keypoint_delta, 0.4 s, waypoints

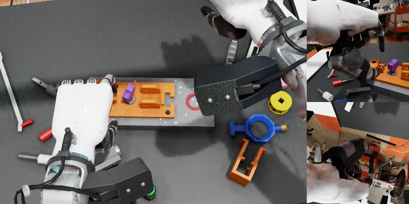R 69 532 381, -28 85 44, -44 -52 73, 14, tips 10 90 181, 0 119 180, -11 82 116, -28 85 117, -46 87 119. L -64 663 271, 25 88 41, 1 42 -91, 44, tips 6 -72 186, -4 -134 182, -16 -83 118, -33 -83 117, -51 -87 118. Camera 769, 0 92 39, 100 0 0

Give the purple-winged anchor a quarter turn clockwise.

R520485507488500494488492504t500500500i500500500 L542491518433507494452517487i500502500
